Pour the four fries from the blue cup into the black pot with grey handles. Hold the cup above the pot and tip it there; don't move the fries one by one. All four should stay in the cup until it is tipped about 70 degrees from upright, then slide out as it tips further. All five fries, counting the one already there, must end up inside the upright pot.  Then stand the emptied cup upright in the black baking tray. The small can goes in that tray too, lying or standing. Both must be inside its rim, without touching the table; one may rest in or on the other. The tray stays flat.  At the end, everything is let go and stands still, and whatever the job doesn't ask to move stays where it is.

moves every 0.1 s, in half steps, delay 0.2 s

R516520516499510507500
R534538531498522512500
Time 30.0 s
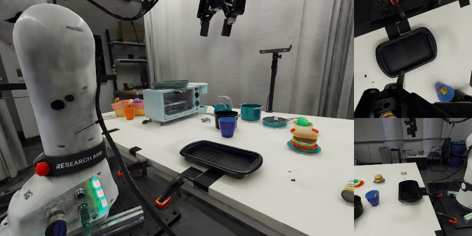C515 R523482371482598513456480588088e425409317

R542548540497526516500
R555556549497532519500
R563558553498534522500
R563548550499534520500
R567550551498536522500
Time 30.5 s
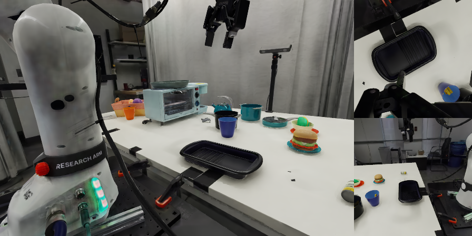C515 R527490376477596514468479592088e432407322

R567550554498536522500
R564546551497534519500
R564550554497534519500
R565552557496536520500
R560548553497534519500
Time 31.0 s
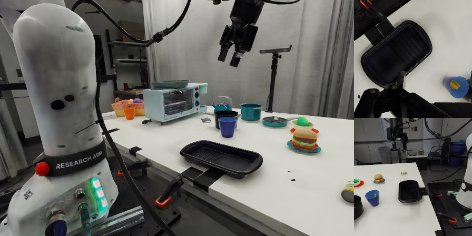C515 R535501384468593518489477597088e447406333

R562552554496534520500
R565554557496536520500
R560550553496534517500
R560554556495534519500
R559558557495536519500
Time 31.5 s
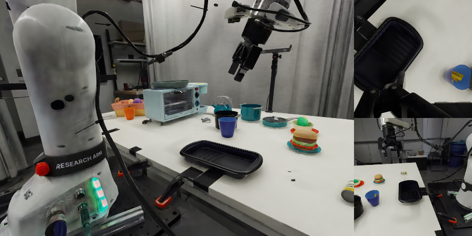C515 R543511393461589524511478597088e462408344

R554552553496534517500
R556558555496534520500
R557560556496536520500
R553554552497534519500
R550560552496534520500
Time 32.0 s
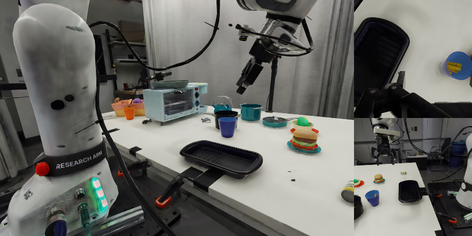C515 R550522402456585530532483593088e474414353

R549562554496536520500
R544558550496534520500
R537562555496536520500
R532564555496536520500
R529560556497534519500
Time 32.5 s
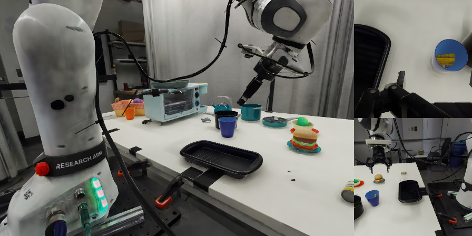C515 R556534411453580537551490585088e485422361

R523540541498524514500
R516532534499520510500
R510526529499516507500
R505522528499516507500
R502520525499514507500
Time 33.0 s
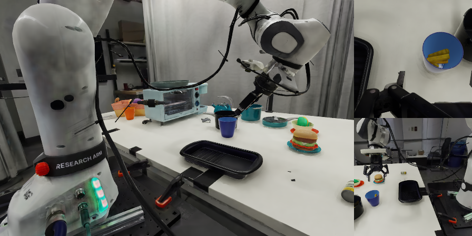C515 R557544418452577543563496577088e491429366

R502518523500514506500
R503516521500512506500
R503514518499512504500
R501512517499512504500
R500512518500512503500
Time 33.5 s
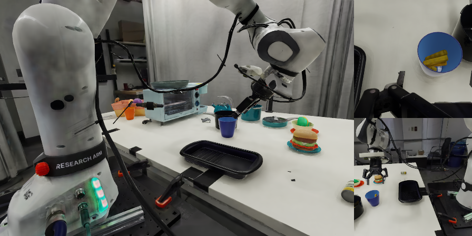C515 R556549422452575545567499574088e492431367

R500510516500510503500
R500506513500508503500
R501502508500508503500
R502500507500506503500
R503498505502506501500
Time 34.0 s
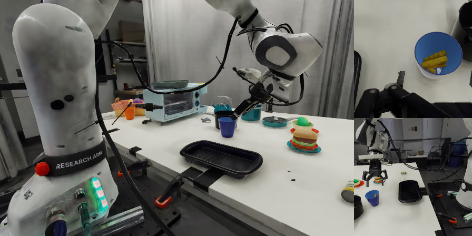C515 R556551423452575546569500573088e493432368

R503498505500506500500
R503498505
hold
hold
hold
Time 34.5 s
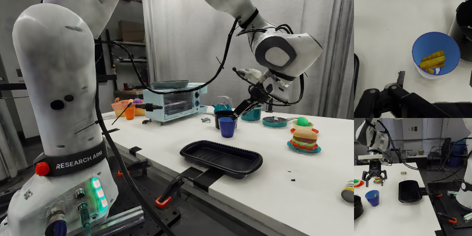C515 R557551424453575547570500571088e493432368

hold
R498496499
R498496499
R498496499
R498496499
R498496499
R498496499
R498496499
R498496499
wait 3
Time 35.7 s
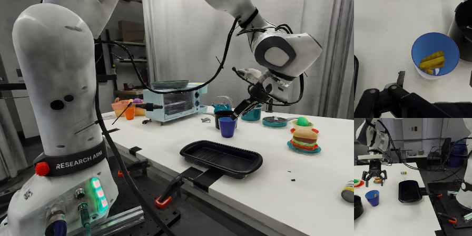C515 R556551424453575547571500571088e493432368

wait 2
R494516513
R487532525
R479544534
R476552535
R479554532
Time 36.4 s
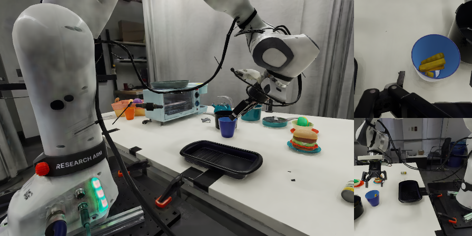C515 R555552426453575547571500570088e492432368

R481554529
R485550524
R489544522
R492538519
R494534516
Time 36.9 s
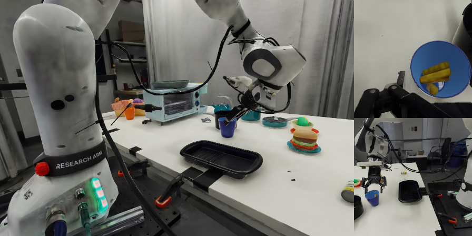C515 R550558431453574548572501570088e493433370

R497530513
R499526510
R502522507
R503520505
R503518505
